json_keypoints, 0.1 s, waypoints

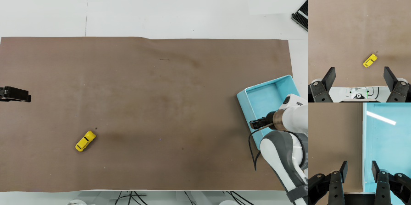R 484 -457 130, 2 -7 -100, 30 -95 7, 51. L 533 412 374, 1 0 -100, 1 -100 0, 87. Camera 454 4 867, 15 -1 -99, 1 -100 1
{"right": {"points": [481.9, -448.4, 249.9, 473.5, -423.0, 127.7, 494.6, -490.2, 132.7]}, "left": {"points": [532.7, 411.9, 494.3, 534.0, 358.0, 374.4, 532.6, 465.5, 374.2]}}

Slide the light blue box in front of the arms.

{"right": {"points": [478.9, -452.7, 252.0, 471.2, -429.3, 129.5, 492.8, -495.7, 135.5]}}
